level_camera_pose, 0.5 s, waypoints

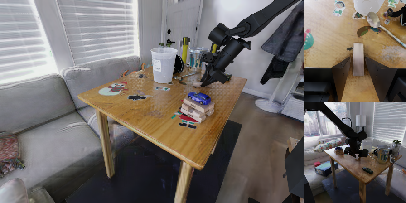R 224 247 568, -47 87 11, 20 -2 98, 38. Camera 264, 0 52 86, 100 0 0
R556562392453587511520498598038

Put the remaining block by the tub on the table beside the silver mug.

R557560392453587511520498598017
